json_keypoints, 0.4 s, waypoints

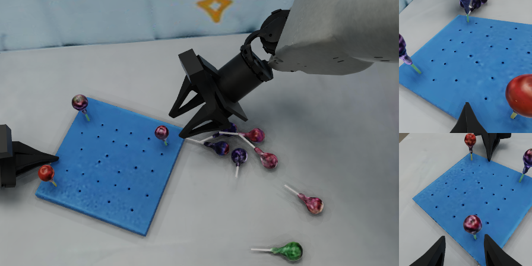R 524 70 90, -31 79 -53, 95 30 -12, 40. L 506 293 27, 14 -89 -43, -99 -9 -14, 0. Camera 159 73 770, 45 -4 -89, -9 -100 0
{"right": {"points": [561.2, -24.1, 153.7, 495.3, 61.6, 93.7, 551.8, 79.3, 86.6]}, "left": {"points": [489.1, 400.6, 78.8, 496.4, 292.6, 26.0, 516.1, 294.4, 28.8]}}

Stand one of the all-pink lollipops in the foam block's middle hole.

{"right": {"points": [604.5, -91.0, 168.8, 518.1, -27.7, 107.0, 569.7, -1.2, 91.1]}, "left": {"points": [489.8, 401.8, 78.4, 496.4, 294.5, 24.1, 516.1, 296.3, 26.6]}}
